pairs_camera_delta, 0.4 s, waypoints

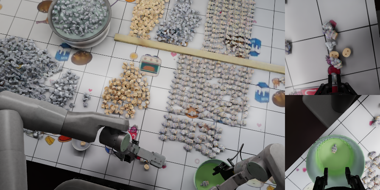R 270 287 916, -22 43 87, -57 -78 25, 39. L -29 236 1065, 24 39 89, -39 88 -28, 11. Camera 1104, 0 -31 -95

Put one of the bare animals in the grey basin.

R: position x=+0 y=+0 z=+0 rotation rx=+0.1 ry=+0.0 rz=+0.0 grip=-1 | L: position x=+0 y=+0 z=+0 rotation rx=-0.4 ry=-0.2 rz=+0.0 grip=+23
